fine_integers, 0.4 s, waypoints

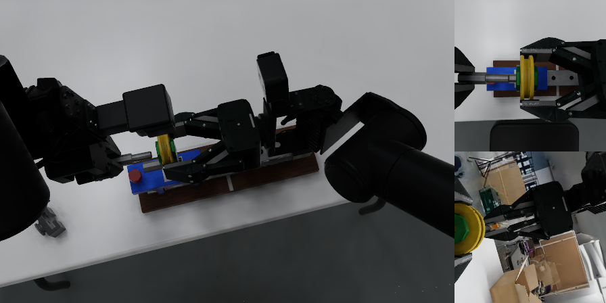R 413 112 168, -4 100 -1, 96 4 -28, 56. L 412 190 179, 1 -18 -98, -100 -2 0, 14. Camera 212 70 825, 27 -5 -96, -19 -98 0
41317,11162,16765,-13129,-10250,-9648,5580,41153,19032,17948,21505,-21072,1989,1407

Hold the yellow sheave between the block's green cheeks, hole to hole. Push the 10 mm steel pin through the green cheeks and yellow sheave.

41332,11140,16696,-13167,-10239,-9650,1462,41178,18508,17964,21587,-20995,2001,0
